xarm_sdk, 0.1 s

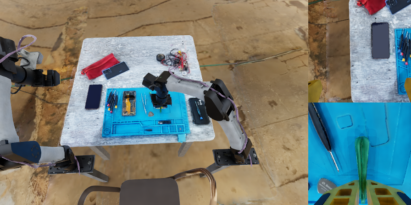R 277 -45 38, 0 2 -100, 0 -100 -2, 8. L 274 439 311, 49 -2 -87, -1 -100 2, 94. Camera -170 13 876, 49 -3 -87, -5 -100 0
right.set_servo_cartesian([277.2, -44.8, 38.3, -178.7, -0.3, -0.1])
right.set_gripper_position(68)
left.set_servo_cartesian([274.3, 438.9, 310.6, 178.8, -29.1, 0.2])
left.set_gripper_position(850)

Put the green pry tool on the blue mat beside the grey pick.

right.set_servo_cartesian([270.7, -28.5, 46.8, -178.2, -0.8, -0.2])
right.set_gripper_position(33)
left.set_servo_cartesian([274.2, 438.9, 310.6, 178.8, -29.1, 0.2])
